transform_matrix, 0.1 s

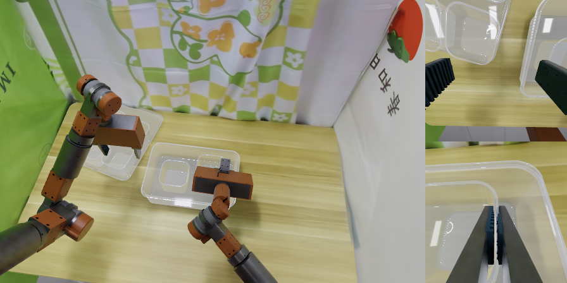R 519 -6 54, 71 2 -71, -2 -100 -5, 2. L 497 290 141, 1 -1 -100, 0 -100 1, 88. Camera 67 -24 953, 52 6 -85, 12 -99 0
right matrix: 0.707 -0.022 0.707 0.519 -0.054 -0.998 0.022 -0.006 0.705 -0.054 -0.707 0.054; gripper: 0.002
left matrix: 1.000 0.000 0.010 0.497 0.000 -1.000 -0.006 0.290 0.010 0.006 -1.000 0.141; gripper: 0.088

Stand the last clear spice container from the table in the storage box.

right matrix: 0.711 -0.023 0.703 0.519 -0.054 -0.998 0.022 -0.006 0.701 -0.054 -0.711 0.053; gripper: 0.030
left matrix: 1.000 -0.001 0.011 0.497 -0.001 -1.000 -0.006 0.290 0.011 0.006 -1.000 0.141
